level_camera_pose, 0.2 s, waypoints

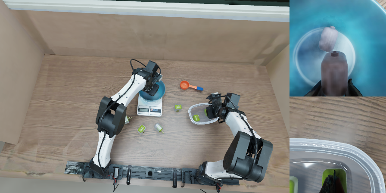R 371 848 356, -11 85 51, 97 -1 22, 3. L 38 820 458, 24 95 19, 81 -9 -57, 21. Camera 928, 0 89 46, 100 0 0
R593712339489585551597499522003 L510705364524595519581491443021

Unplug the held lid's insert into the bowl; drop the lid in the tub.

R592713337489586550598501521000 L506710366515597521584500445000
